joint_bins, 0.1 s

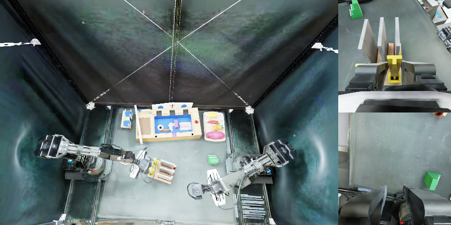R joints 27 -12 7 0 95 17, -138 -213 259, 1 -1 -100, 98 18 1, 24. L joints -1 -21 47 -31 22 40, -44 108 158, -22 -68 -70, -95 30 1, 22. Camera -198 29 1249, 43 -2 -90, 2 -100 3

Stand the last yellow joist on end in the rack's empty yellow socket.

128 128 128 128 128 128 96 128 130 131 121 124 136 2
